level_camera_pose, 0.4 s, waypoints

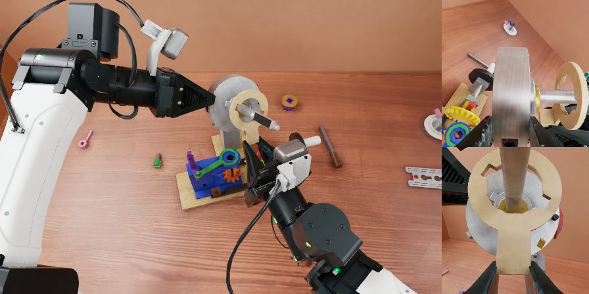R 29 444 252, -41 -9 91, 90 13 42, 21. L -53 392 322, 88 44 17, 41 -54 -73, 26. Camera 754, -5 87 49, 100 6 0
R507611313459491591590513542021 L487598330588544517541446427026

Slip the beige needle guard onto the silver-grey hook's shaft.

R506615315458492590590512543001 L487597330589542515539444426000
